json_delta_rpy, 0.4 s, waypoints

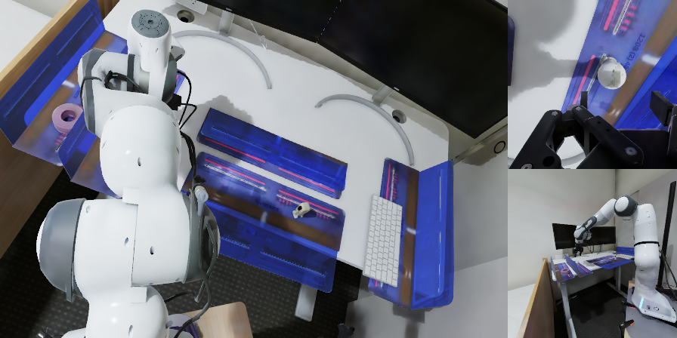R 655 -49 128, 26 -2 -97, 7 100 0, 73. Camera -10 -4 994, 42 -31 -85, -14 -95 28

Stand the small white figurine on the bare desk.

{"arm": {"position": {"x": 11.3, "y": 1.3, "z": -57.2}, "rotation": {"roll": 0.0, "pitch": 0.1, "yaw": 0.0}}}
